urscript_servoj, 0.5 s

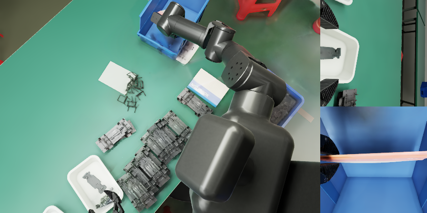R joints -25 -40 12 -55 -34 76 -33, 307 -671 94, -14 -65 -74, -14 -73 67, 14. L joints 43 34 9 -117 27 6 -8, 349 315 188, 85 -25 -47, -28 -96 0, 90. Camera 172 34 1224, 8 -19 -98, -93 -37 0
servoj([-0.4325, -0.6898, 0.2164, -0.9673, -0.5876, 1.3291, -0.5735]) # right
rq_move(220) # right
servoj([0.7585, 0.5914, 0.1617, -2.0344, 0.4725, 0.1116, -0.1348]) # left
rq_move(36) # left

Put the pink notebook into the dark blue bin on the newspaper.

servoj([-0.4608, -0.5912, 0.2689, -0.8056, -0.5299, 1.1734, -0.5620]) # right
rq_move(145) # right
